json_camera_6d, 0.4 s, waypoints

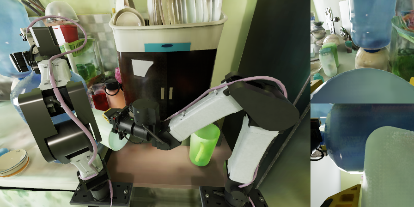R -179 48 511, -88 -22 42, 4 85 52, 9. L -463 -175 545, -82 -23 52, 57 -43 70, 94. Camera 559, -3 -86 -52
{"right": {"position": [-0.179, 0.048, 0.511], "rotation": [0.471, -0.477, 0.742, 0.035, 0.851, 0.524], "gripper": 0.009}, "left": {"position": [-0.463, -0.175, 0.545], "rotation": [-0.059, -0.873, -0.484, 0.571, -0.427, 0.701], "gripper": 0.094}}

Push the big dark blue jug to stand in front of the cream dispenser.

{"right": {"position": [-0.200, 0.044, 0.537], "rotation": [0.491, -0.469, 0.734, 0.052, 0.857, 0.513], "gripper": 0.000}, "left": {"position": [-0.485, -0.178, 0.569], "rotation": [-0.060, -0.876, -0.478, 0.575, -0.422, 0.701], "gripper": 0.094}}
